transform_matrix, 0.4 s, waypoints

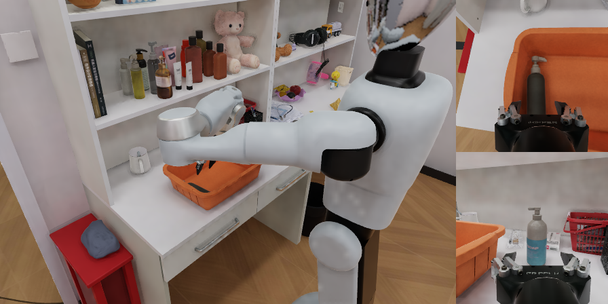R 603 -342 85, 95 25 -18, 25 -97 0, 84. L 531 71 148, 31 11 -94, 1 -99 -11, 66. Camera -159 778 835, 54 -66 -53, -78 -63 0
right matrix: 0.176 0.253 0.951 0.603 0.048 -0.967 0.248 -0.342 0.983 0.002 -0.182 0.085; gripper: 0.084
left matrix: 0.951 0.011 0.309 0.531 -0.024 -0.994 0.111 0.071 0.308 -0.113 -0.945 0.148; gripper: 0.066

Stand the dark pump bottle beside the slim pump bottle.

right matrix: 0.176 0.253 0.951 0.603 0.049 -0.967 0.248 -0.342 0.983 0.003 -0.183 0.085
left matrix: 0.963 0.035 0.266 0.522 -0.003 -0.990 0.141 0.067 0.268 -0.136 -0.954 0.135
